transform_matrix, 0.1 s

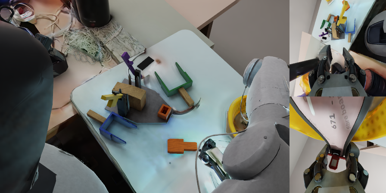R 668 -294 151, 46 -19 -87, 7 98 -17, 51. L 354 252 290, 38 -66 -64, -90 -10 -43, 34. Camera 16 -229 986, 46 28 -84, 52 -85 0
right matrix: -0.883 0.072 0.464 0.668 -0.018 0.982 -0.186 -0.294 -0.469 -0.173 -0.866 0.151; gripper: 0.051
left matrix: -0.223 -0.897 0.382 0.354 -0.740 -0.099 -0.665 0.252 0.634 -0.430 -0.642 0.290; gripper: 0.034

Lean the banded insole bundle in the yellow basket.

right matrix: -0.888 0.068 0.455 0.667 -0.019 0.983 -0.184 -0.294 -0.460 -0.172 -0.871 0.147; gripper: 0.012
left matrix: -0.223 -0.897 0.382 0.354 -0.741 -0.099 -0.665 0.252 0.634 -0.431 -0.642 0.290
